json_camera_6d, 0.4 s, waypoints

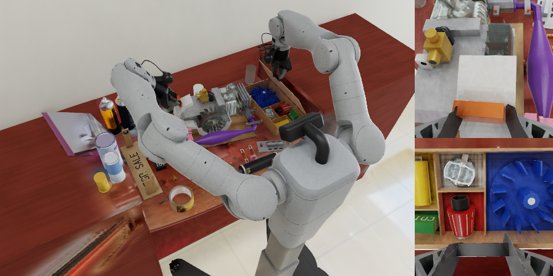R 305 -269 1494, 5 63 77, -44 -68 59, 36. L -114 -147 1308, 56 22 80, 39 78 -48, 37. Camera 1178, 0 -65 -76
{"right": {"position": [0.305, -0.269, 1.494], "rotation": [-0.896, 0.374, -0.241, -0.442, -0.680, 0.585], "gripper": 0.036}, "left": {"position": [-0.114, -0.147, 1.308], "rotation": [0.734, -0.581, -0.352, 0.391, 0.785, -0.481], "gripper": 0.037}}

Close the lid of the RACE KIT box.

{"right": {"position": [0.283, -0.250, 1.500], "rotation": [-0.895, 0.346, -0.282, -0.446, -0.681, 0.581], "gripper": 0.032}, "left": {"position": [-0.114, -0.147, 1.308], "rotation": [0.733, -0.581, -0.353, 0.391, 0.785, -0.481], "gripper": 0.030}}
